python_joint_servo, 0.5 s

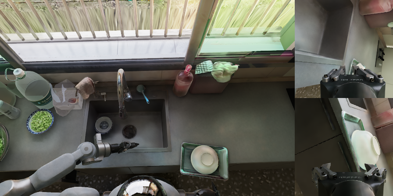R joints -159 73 49 115 -49 20 28, 68 -371 15, 86 0 -51, 47 -38 80, 92. L joints 64 -9 7 -131 -145 21 -14, 295 47 151, 23 -81 -54, 18 -51 84, 20. Camera 44 -14 1270, 45 -1 -90, -2 -100 0
right.servo_j([-2.778, 1.282, 0.855, 2.000, -0.848, 0.350, 0.481])
right.gripper.move(0.092)
left.servo_j([1.122, -0.149, 0.127, -2.294, -2.538, 0.361, -0.251])
left.gripper.move(0.020)

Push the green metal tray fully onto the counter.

right.servo_j([-2.835, 1.091, 0.751, 1.984, 0.296, 0.632, 0.126])
left.gripper.move(0.022)
